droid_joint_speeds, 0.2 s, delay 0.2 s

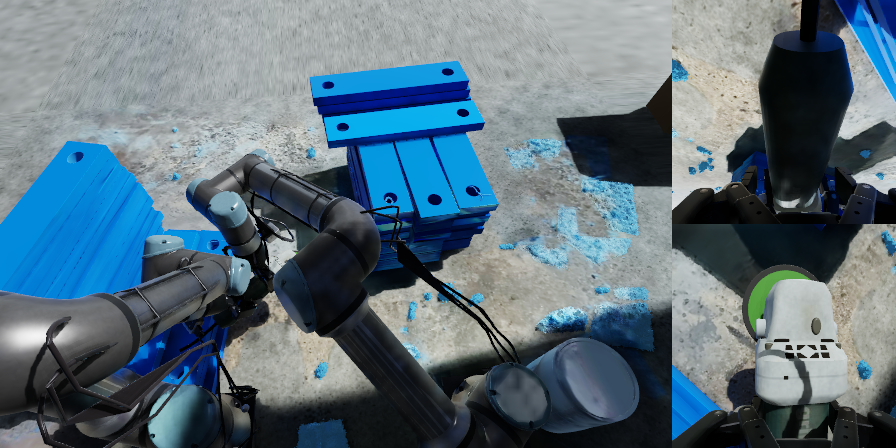R joints 133 -28 43 84 90 93, 359 208 211, -13 -11 -99, -75 -63 17, 60. L joints 76 -89 139 1 -246 207, 328 243 235, 46 -54 -70, 77 64 0, 78. Camera -112 18 1168, 56 -1 -83, -6 -100 -3

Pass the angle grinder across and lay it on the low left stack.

[0.00, 0.00, 0.00, 0.00, 0.00, 0.00, 0.77, -0.03, 0.05, 0.00, -0.06, -0.02, -0.03, 0.12]
